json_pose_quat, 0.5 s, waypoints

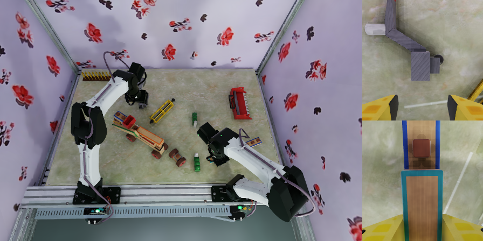R 152 -236 77, 12 -18 -98, -93 -37 -4, 31. L 451 145 90, 24 -4 -97, -14 -99 0, 47. Camera -121 -44 912, 48 -3 -88, -2 -100 2
{"right": {"position": [0.152, -0.236, 0.077], "rotation": [0.042, 0.821, -0.561, 0.101], "gripper": 0.031}, "left": {"position": [0.451, 0.145, 0.090], "rotation": [0.009, 0.990, -0.070, 0.121], "gripper": 0.047}}

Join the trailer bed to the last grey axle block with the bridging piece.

{"right": {"position": [0.154, -0.182, 0.131], "rotation": [0.070, 0.861, -0.493, 0.104], "gripper": 0.000}, "left": {"rotation": [0.010, 0.990, -0.070, 0.122]}}
